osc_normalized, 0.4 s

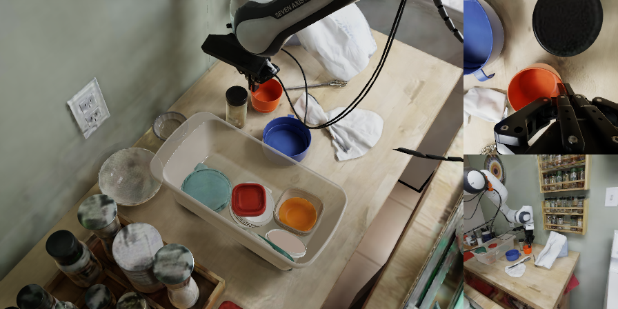R 602 -10 52, -8 2 -100, 100 -2 -8, 4. Camera 233 581 869, 31 -42 -85, -80 -59 0

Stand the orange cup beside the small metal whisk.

[0.001, 0.005, -0.022, 0.000, 0.000, 0.000, 1.00]
